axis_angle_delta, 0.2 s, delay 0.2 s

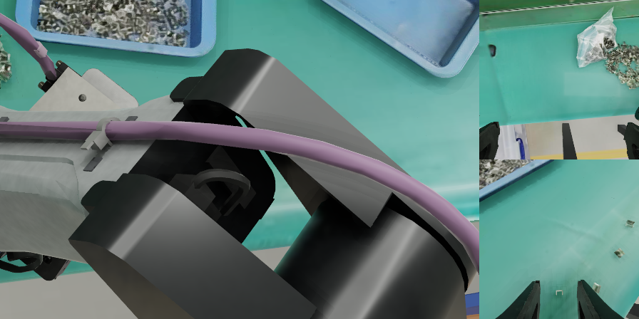R 302 -47 29, 53 -48 -70, -67 -74 1, 26. L 275 277 316, 49 1 -87, 2 -100 -1, 90. Camera 3 3 714, 40 -23 -89, -9 -97 21

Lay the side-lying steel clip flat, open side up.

right position: 0.0 0.1 -0.6; rotation: 0.86 -0.48 -0.18 0.4; gripper: 2.6
left position: 0.0 0.0 0.0
